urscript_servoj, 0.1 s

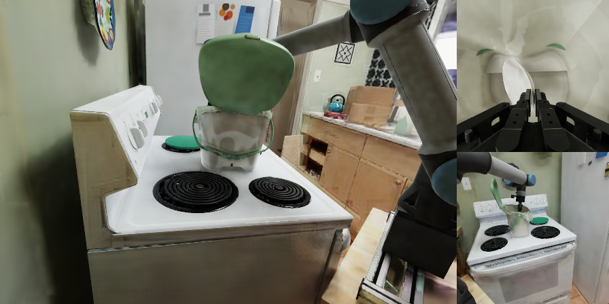R joints -174 -55 71 -91 -88 -132, 638 208 146, -26 1 -97, 66 73 -17, 6. Camera 91 807 321, 61 -73 -32, -74 -66 10
servoj([-3.0407, -0.9569, 1.2329, -1.5889, -1.5343, -2.2992])
rq_move(238)

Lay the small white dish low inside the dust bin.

servoj([-3.0440, -0.9260, 1.2901, -1.6718, -1.5353, -2.3017])
rq_move(255)
